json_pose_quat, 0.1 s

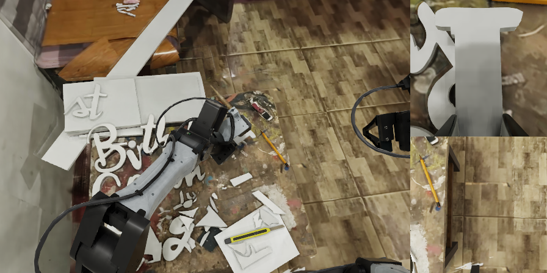R 277 -352 312, 48 1 -88, 0 -100 -1, 98. L 404 -70 68, 26 -53 -81, -90 -44 0, 27. Camera 91 54 800, 43 -7 -90, -17 -99 0
{"right": {"position": [0.277, -0.352, 0.312], "rotation": [0.007, -0.969, 0.001, -0.247], "gripper": 0.098}, "left": {"position": [0.404, -0.070, 0.068], "rotation": [0.164, 0.807, -0.502, 0.264], "gripper": 0.027}}

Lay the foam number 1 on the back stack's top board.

{"left": {"position": [0.425, -0.040, 0.095], "rotation": [0.152, 0.825, -0.459, 0.293], "gripper": 0.023}}
